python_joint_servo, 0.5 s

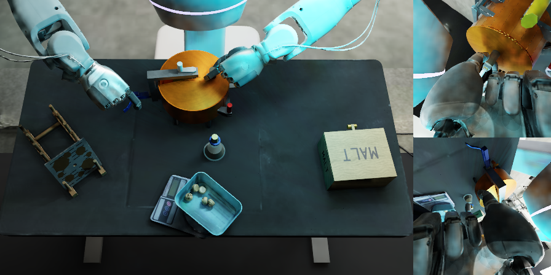R joints 118 -71 -34 110 -94 16 15, 393 -189 206, -12 22 -97, -86 -50 0, 35, tips -49 -75 199, -46 -121 201, -24 -78 97, -3 -79 92, 16 -86 82. L joints 88 -65 -23 122 -84 -5 4, 282 39 170, -31 -54 -78, 88 -48 -2, 16, tips -42 85 192, -42 112 193, -24 80 99, -4 81 93, 15 86 83. Camera 988 7 1223, -43 1 -91, 2 100 0
right.servo_j([2.060, -1.244, -0.588, 1.913, -1.636, 0.275, 0.265])
right.gripper.move(0.035)
right.move_thumb(-0.049, -0.075, 0.199)
right.move_index(-0.046, -0.121, 0.201)
right.move_middle(-0.024, -0.078, 0.097)
right.move_ring(-0.003, -0.079, 0.092)
right.move_little(0.016, -0.086, 0.082)
left.servo_j([1.533, -1.127, -0.395, 2.130, -1.475, -0.086, 0.062])
left.gripper.move(0.016)
left.move_thumb(-0.042, 0.085, 0.192)
left.move_index(-0.042, 0.112, 0.193)
left.move_middle(-0.024, 0.080, 0.099)
left.move_ring(-0.004, 0.081, 0.093)
left.move_little(0.015, 0.086, 0.083)

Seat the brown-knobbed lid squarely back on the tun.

right.gripper.move(0.036)
left.servo_j([1.551, -1.146, -0.386, 2.138, -1.460, -0.063, 0.073])
left.gripper.move(0.038)
left.move_thumb(-0.046, 0.077, 0.195)
left.move_index(-0.045, 0.119, 0.195)
